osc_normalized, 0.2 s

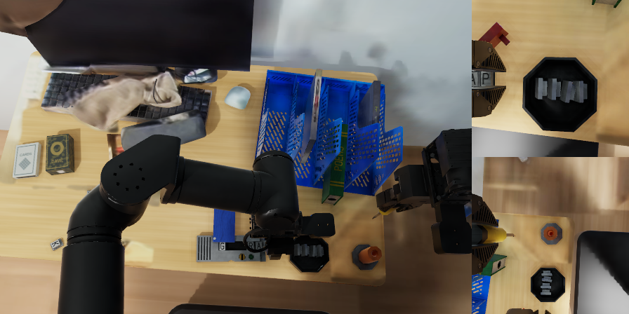R 363 -244 239, 0 0 -100, -7 100 0, 22. L 298 -21 27, 0 1 -100, -100 -8 0, 19. Camera 148 61 1071, 34 2 -94, 6 -100 0

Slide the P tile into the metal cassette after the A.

[0.000, 0.000, 0.000, 0.000, 0.000, 0.000, 1.00, -0.004, 0.021, -0.008, 0.000, 0.000, 0.000, 1.00]
